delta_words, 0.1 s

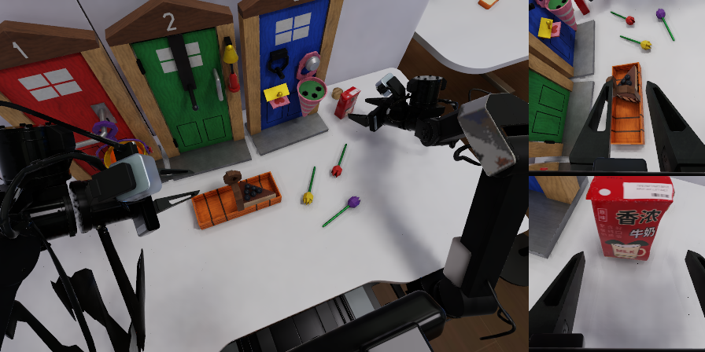R 266 625 562, -59 48 64, 74 0 68, 76. L -110 383 199, 75 48 46, 33 33 -88, 28. Camera 677, 0 88 48, 100 0 0

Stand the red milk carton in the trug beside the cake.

R left 1 down 2 tipaway 0 L close 1
